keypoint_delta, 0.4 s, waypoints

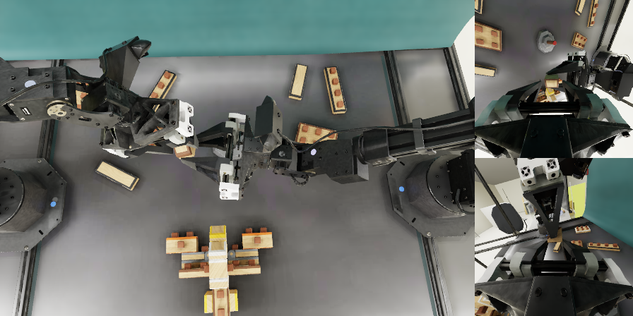R -76 519 173, -100 2 9, 9 22 97, 30. L -94 494 178, 49 87 3, 87 -49 4, 50. Camera 704, 1 96 29, 100 -1 0

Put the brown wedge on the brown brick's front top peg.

R502505501502510529497496470 L501512500495505499493502499
